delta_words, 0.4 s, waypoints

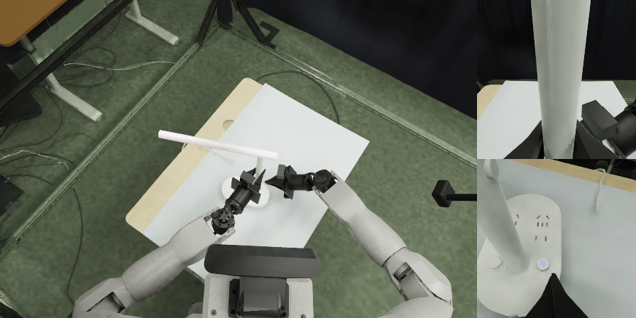R 117 1311 528, -86 48 19, 20 -1 98, 0. L 77 1149 503, 55 11 83, 83 1 -55, 21. Camera 1374, 1 90 43, 100 -1 0

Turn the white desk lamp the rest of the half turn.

R left 15 down 1 near 2 tipnear 1 L right 3 down 2 near 2 ccw 1 close 21
